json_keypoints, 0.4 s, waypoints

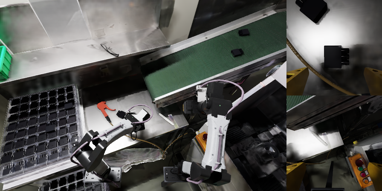R 274 -276 316, 50 -1 -87, 1 -100 2, 94. L 269 67 79, 39 12 -91, 24 -97 -3, 84. Camera -117 21 983, 57 -2 -82, -1 -100 2
{"right": {"points": [213.9, -274.7, 420.3, 273.3, -219.3, 315.2, 274.4, -333.3, 317.5]}, "left": {"points": [222.3, 52.2, 188.3, 281.9, 16.7, 77.5, 256.8, 117.5, 80.4]}}

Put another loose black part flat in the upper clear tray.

{"right": {"points": [213.9, -274.7, 420.4, 273.3, -219.3, 315.3, 274.4, -333.3, 317.6]}, "left": {"points": [230.6, 52.9, 154.5, 290.1, 16.2, 43.8, 264.6, 117.9, 46.1]}}
